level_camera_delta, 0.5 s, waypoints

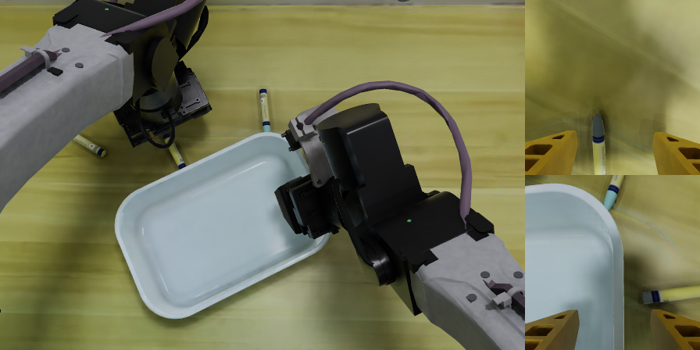R 46 594 148, -32 86 39, 89 13 45, 46. L -139 607 246, -8 99 14, 88 1 47, 49. Camera 647, -2 96 26, 100 2 0

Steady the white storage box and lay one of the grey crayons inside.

R500500500500500500499 L498526477500501501499
